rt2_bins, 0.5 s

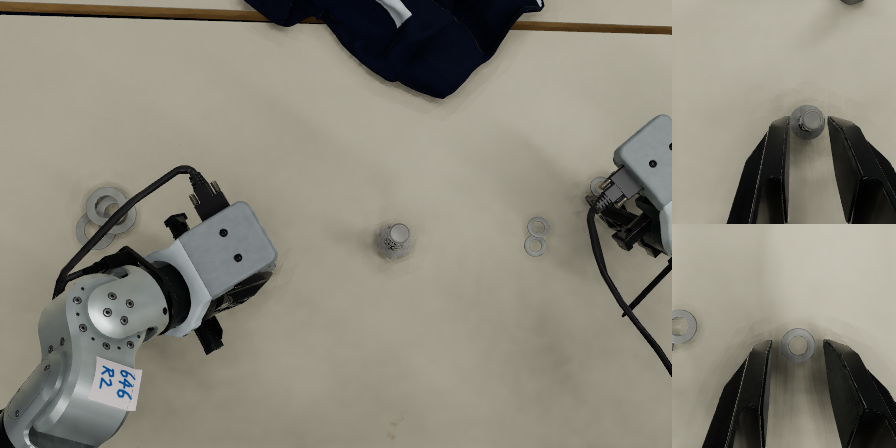R 352 -233 12, 45 37 -81, 62 -79 -1, 26. L 294 80 41, 27 -53 -80, -88 -47 1, 18. Camera 241 10 683, 13 0 -99, -3 -100 0

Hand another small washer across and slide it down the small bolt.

0 128 128 128 127 127 128 255 128 128 125 127 131 128 151
